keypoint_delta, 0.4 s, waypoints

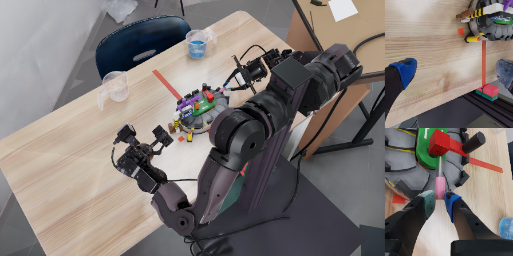R 119 1016 812, -79 59 -15, -51 -51 70, 10. L -119 950 533, 17 75 64, 72 -54 44, 93. Camera 1105, 0 85 53, 100 0 0

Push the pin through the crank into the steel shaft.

R501504497494492506504503492 L500500500502498502495502498
